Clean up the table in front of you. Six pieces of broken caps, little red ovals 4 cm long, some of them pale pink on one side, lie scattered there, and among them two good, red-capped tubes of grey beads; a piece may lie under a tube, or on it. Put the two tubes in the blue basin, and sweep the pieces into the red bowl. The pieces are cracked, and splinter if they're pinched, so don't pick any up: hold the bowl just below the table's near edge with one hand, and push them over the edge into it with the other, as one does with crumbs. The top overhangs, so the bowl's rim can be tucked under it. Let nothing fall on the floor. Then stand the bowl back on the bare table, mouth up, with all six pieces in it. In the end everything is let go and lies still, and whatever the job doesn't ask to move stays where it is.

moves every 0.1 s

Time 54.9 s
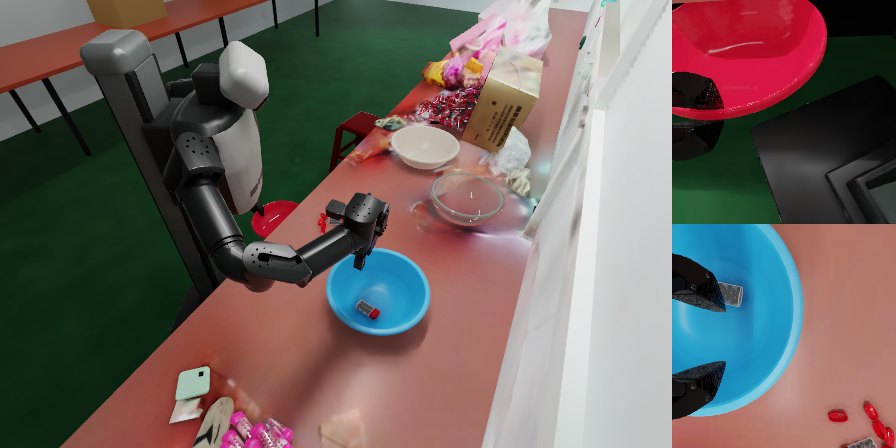C545 R524721431500599512542489590056e464652367 L416779543545586475425552541007e350647551

R482500567498489492500e510520522
R482500567498489492500
R482501566497489492500
R482502567497489492500
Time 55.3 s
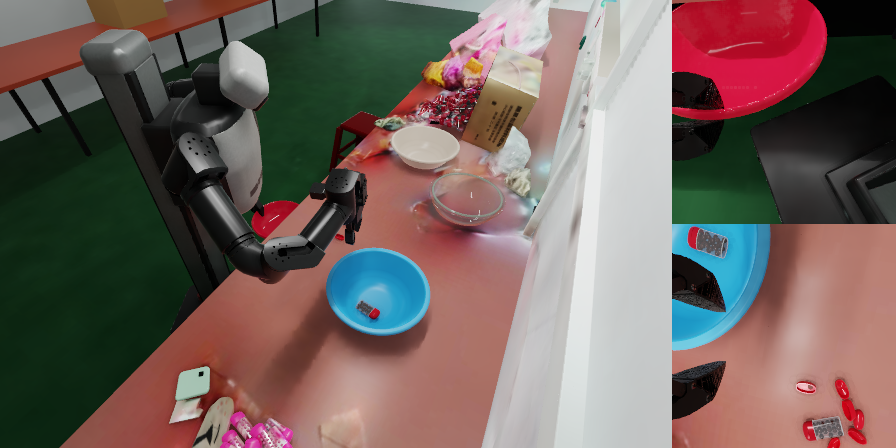C545 R518721457511599508527489596056e469659378 L416779543545586475425552541007e350647551

R482507565497490493500
R482511564497491494500
R482518563497492495500e516509546
R483523561497492495500e514507548
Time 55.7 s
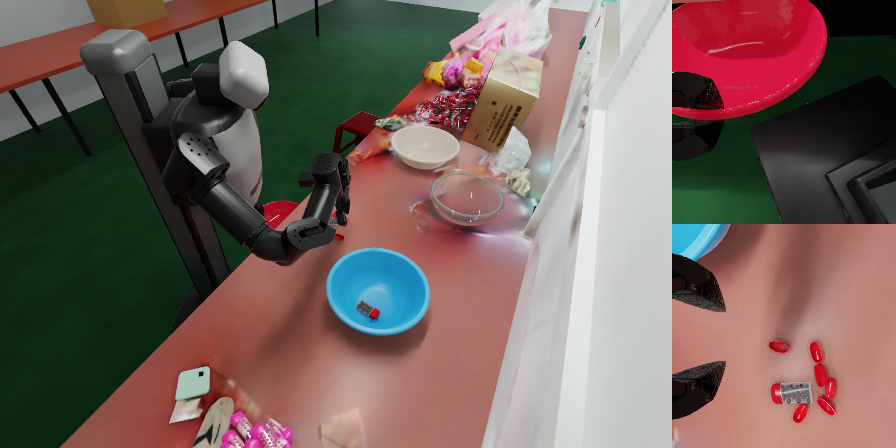C545 R511726483519598507514491599056e475665397 L416779543545586475425552541007e350647551

R486527557497493495500
R486530555497494495500
R487527547497495496500
R487523540497496498500
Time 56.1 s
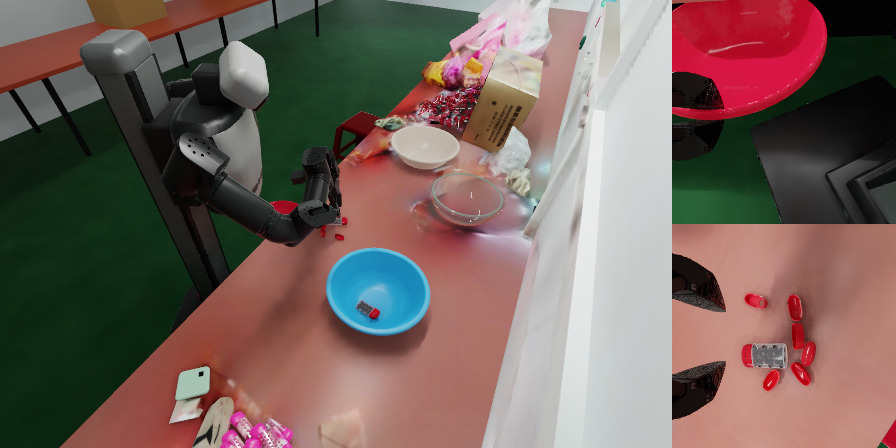C545 R505736504525597505505494600056e477668415 L416779543545586475425552541007e350647551

R493516527498498498500
R495511518e502497518
R498506507e503495507
hold
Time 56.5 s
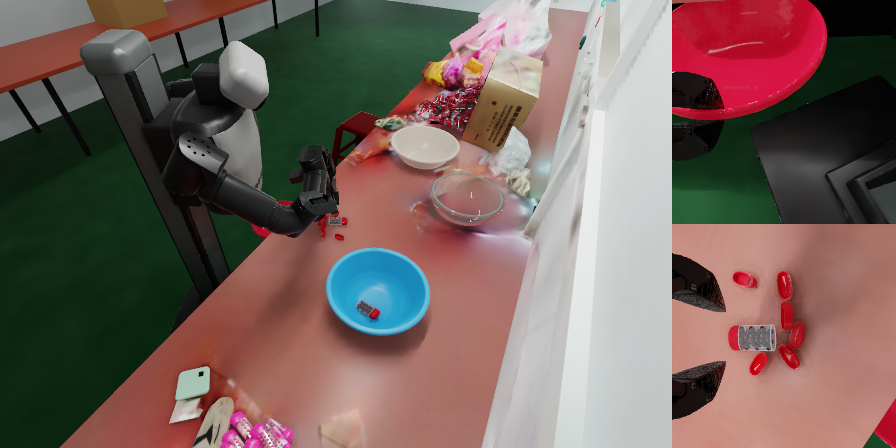C545 R503740510526596504503495600056e477668423 L416779543545586475425552541007e350647551

hold
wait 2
R503507501502499500500
R505514501503499500500
R508525499504500500500
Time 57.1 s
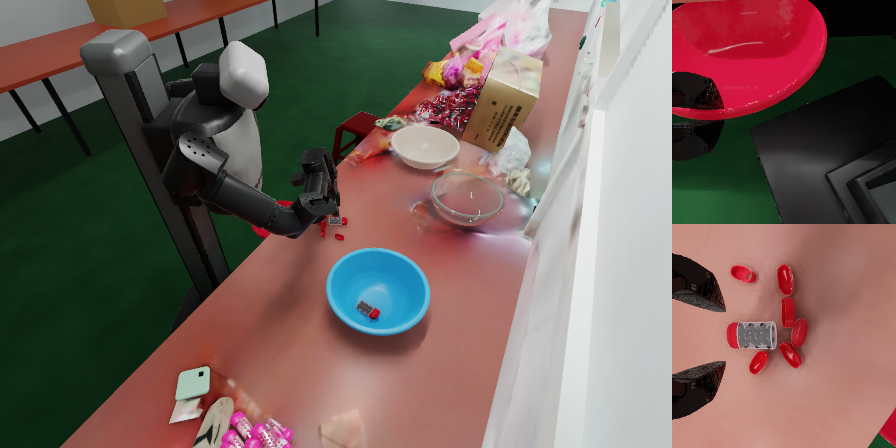C545 R505744512526596508503491600056e476668422 L416779543545586475425552541007e350647551

R508530501505500500500
R507529499
R506525499
R504517502
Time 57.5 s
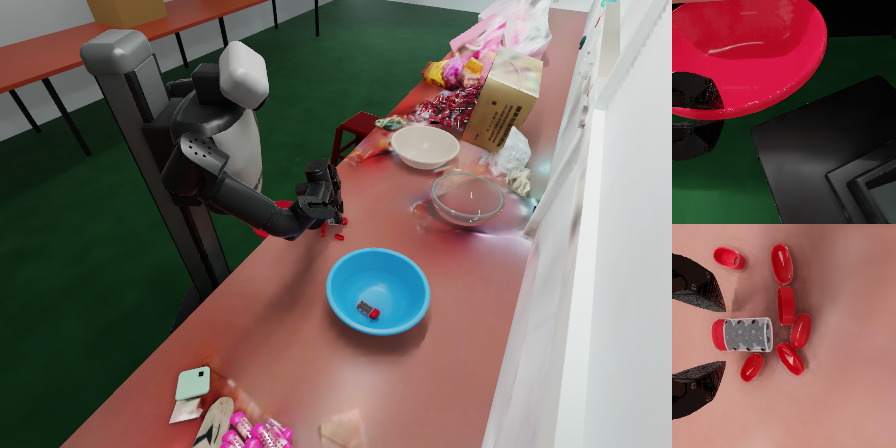C545 R508754512526596511503487599056e474670423 L416779543545586475425552541007e350647551

R502513501
R501507501
R499503500e496505500
Re496504500
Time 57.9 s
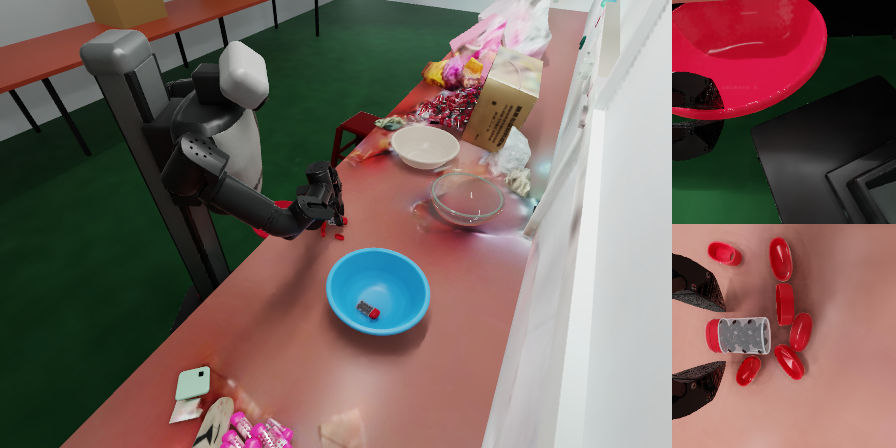C545 R509757512526596511503488599056e474671424 L416779543545586475425552541007e350647551

hold
hold
hold
R500500500500500499470
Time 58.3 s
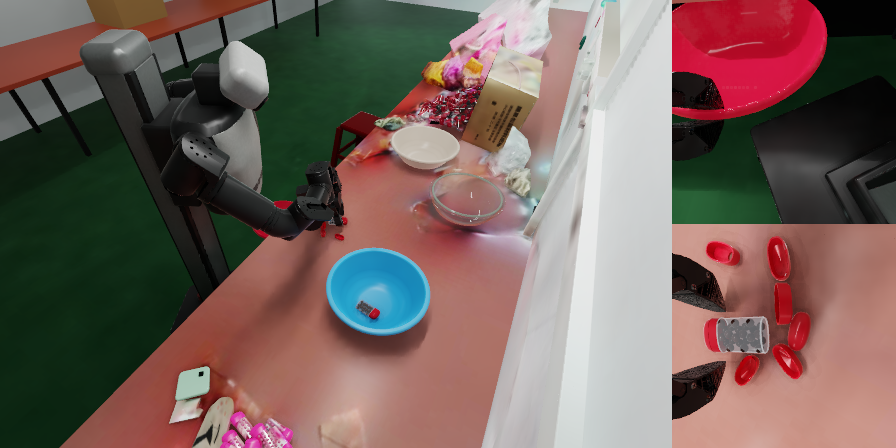C545 R508757512526596511503488599053e473672424 L416779543545586475425552541007e350647551

R500500500500500499470
R499500500500500500477
R500500499500500500487
R500500499500500500487
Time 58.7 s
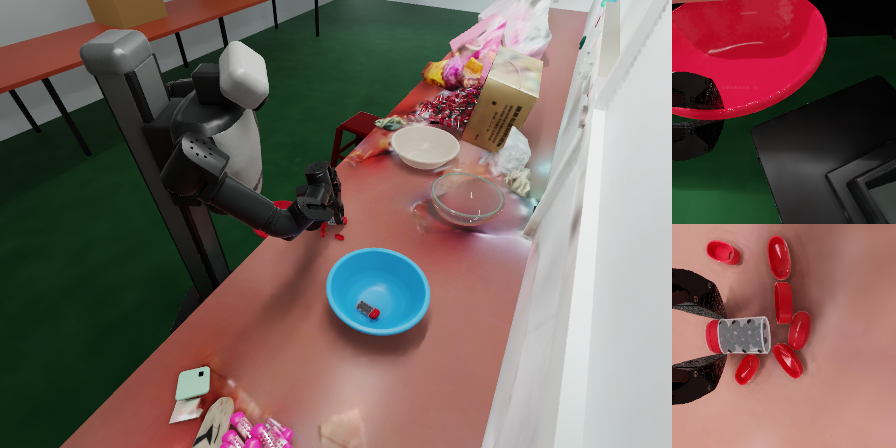C545 R508757512527596511503487599039e473672423 L416779543545586475425552541007e350647551

R500500500500500500487
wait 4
R500490499
R500479499
R506466489
R510460477
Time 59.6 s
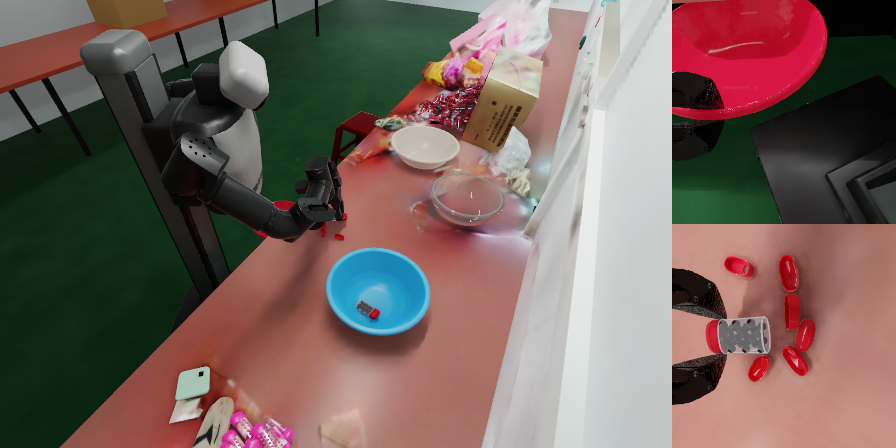C545 R509748509526596511503488599039e475669419 L416779543545586475425552541007e350647551

R518458462
R519457455
R523458448
R522459448
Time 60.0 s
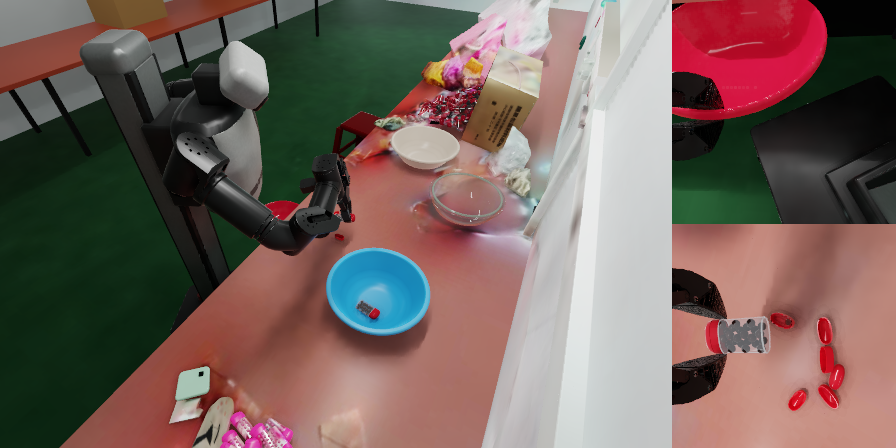C545 R517732490526596511502488599039e478662401 L416779543545586475425552541007e350647551

R523465445e495483454
R524470443e491484456
R525480439
R526485438
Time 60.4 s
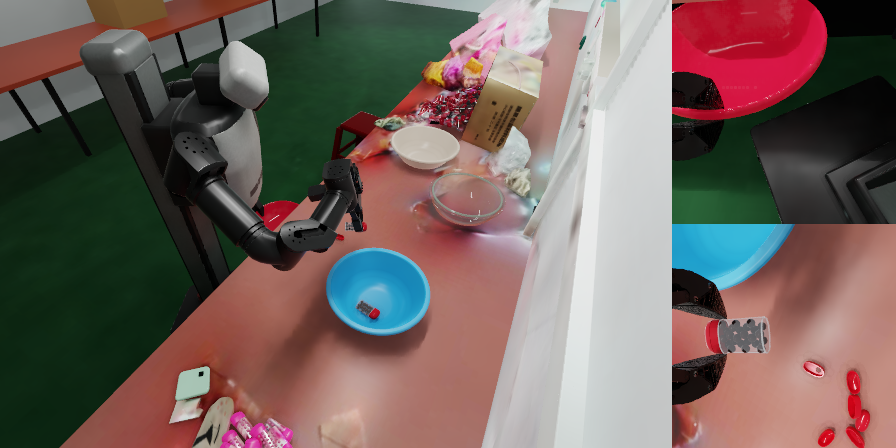C545 R526722467526596512502487599039e475655383 L416779543545586475425552541007e350647551

R526492436
R526496435
R525500435e484491475
R525502436e486493480
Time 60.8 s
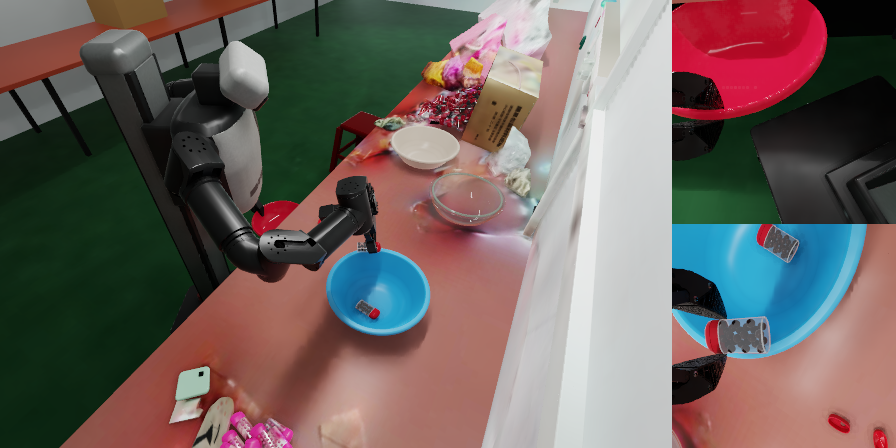C545 R536721441526596512501487599039e470649371 L416779543545586475425552541007e350647551

R523516442
R521526446
R513541462
R507552475
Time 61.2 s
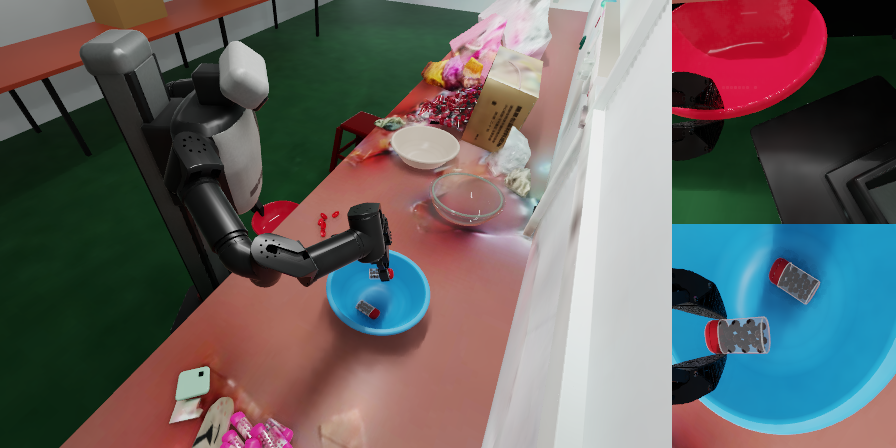C545 R545733423528595512503487599039e467649368 L416779543545586475425552541007e350647551

R500554488
R499549492e500521513
R500535496e500517511
R498523500
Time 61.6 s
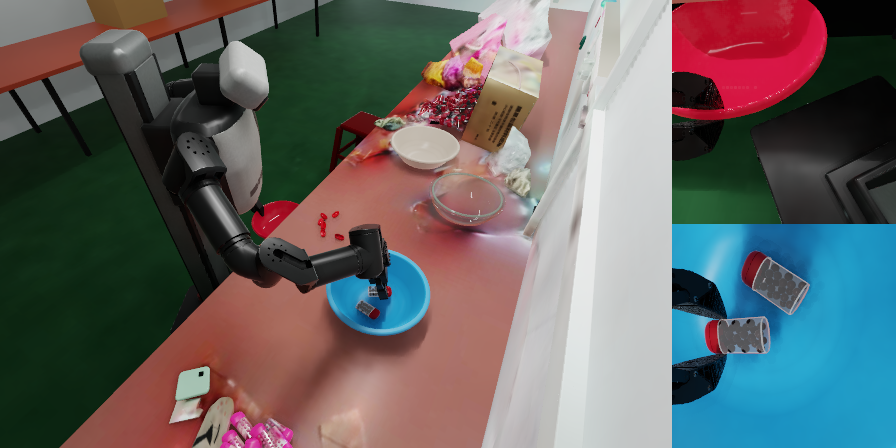C545 R545750420527596511503488599039e467656372 L416779543545586475425552541007e350647551

R500509501
R500503500
hold
hold
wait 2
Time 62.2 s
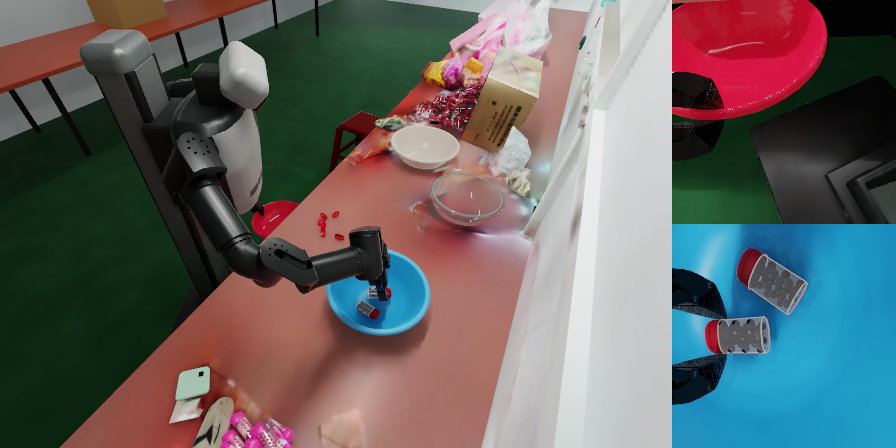C545 R545752420527596511503488599039e467657373 L416779543545586475425552541007e350647551

R500500501500500500515
R500500501500500500515
R500500500500500500513
R500500500500500500506
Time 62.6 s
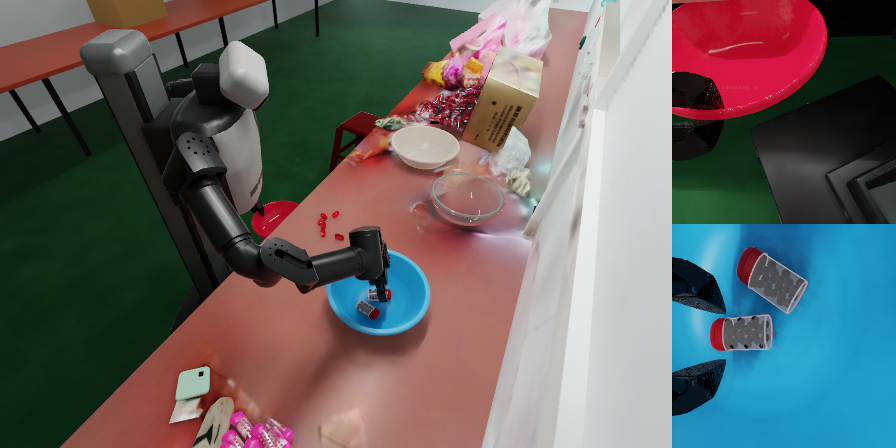C545 R545752420527596511503487599052e467657373 L416779543545586475425552541007e350647551

hold
hold
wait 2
R499490501502500501500
R499480503503499501500
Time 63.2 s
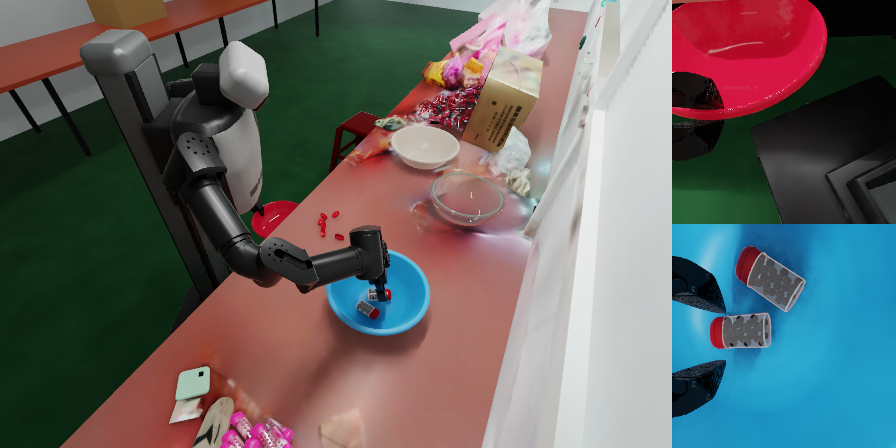C545 R544750421525596513502486599053e467655372 L416779543545586475425552541007e350647551

R501463504505499501500
R500452508507498502500
R499444516510497502500
R496442524512497503500
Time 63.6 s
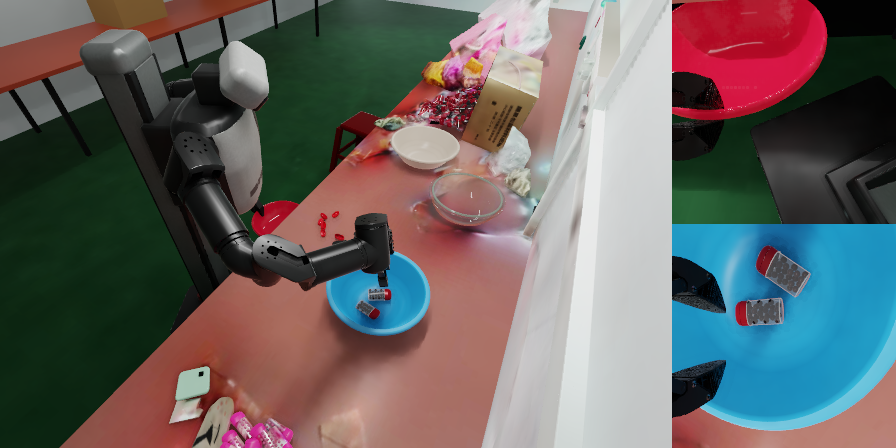C545 R543731427520595525500474597053e468650369 L416779543545586475425552541007e350647551

R490455540515496504500
R487469552517495504500e503508507
R482487561517494504500e502518513
R481496564517496504500
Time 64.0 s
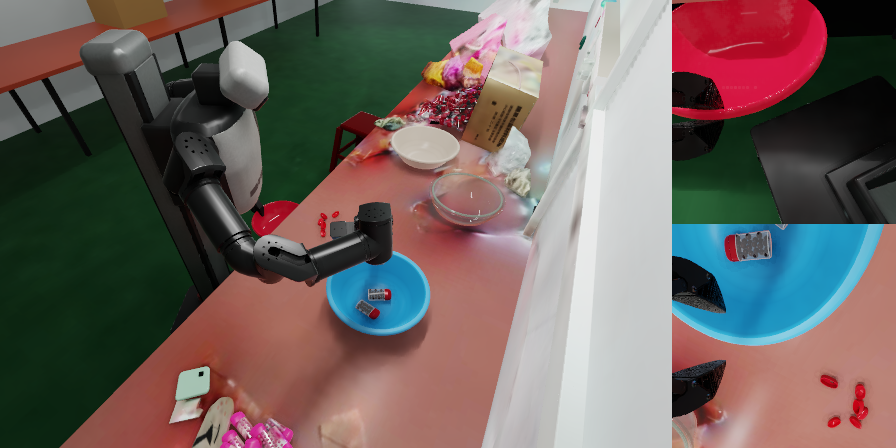C545 R537720448512587547496453588053e469652372 L416779543545586475425552541007e350647551

R479500564516496505500
R479500565516495505500
R480504564515495504500
R481509562514496504500e501528528
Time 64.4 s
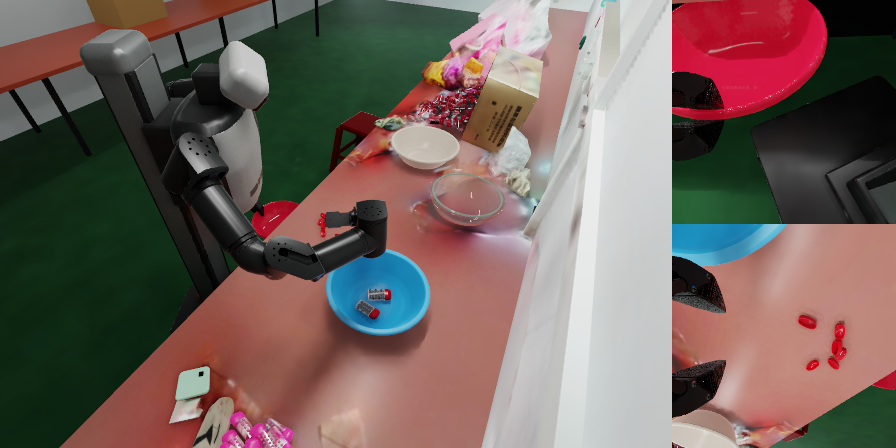C545 R528721474504575566494434575053e470660380 L416779543545586475425552541007e350647551

R480514561512497504500e499530531
R480517561511498504500
R481521559509498503500
R481525558507498502500
